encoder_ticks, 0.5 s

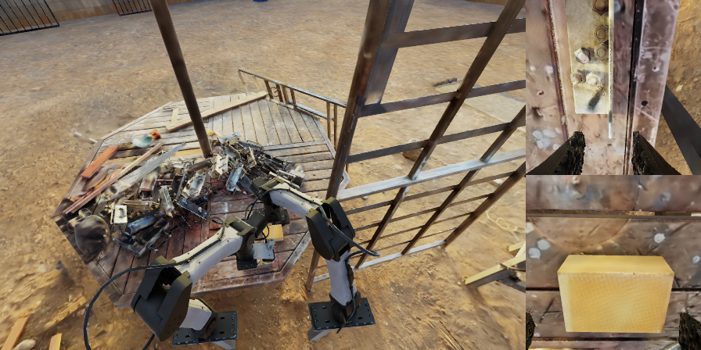R joints 33 116 91 -64 0 29, 323 -22 73, 1 0 -100, 5 -100 0, 92. L joints -40 82 54 -60 2 47, 177 77 82, 0 -4 -100, -100 -5 0, 32. Camera -121 32 884, 67 -4 -74, -8 -100 -2
2419,3363,3081,1315,2048,2382,92,1598,2980,2662,1361,2067,2580,32

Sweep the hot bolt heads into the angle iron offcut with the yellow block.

2421,3326,3116,1234,2055,2385,94,1597,2959,2725,1262,2044,2573,33
